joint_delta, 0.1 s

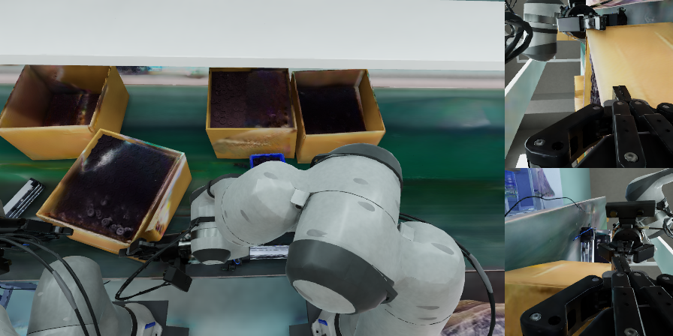R joints 49 22 14 -138 146 120 -77, 183 308 143, -4 98 -17, 8 17 98, 0. L joints 99 37 -35 -126 -19 81 64, 241 469 149, 4 -99 -10, -1 10 -99, 1. Camera -8 -11 942, 50 -4 -87, -2 -100 3

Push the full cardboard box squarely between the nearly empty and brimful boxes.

R487494482500498495503501 L498497490491473518492499
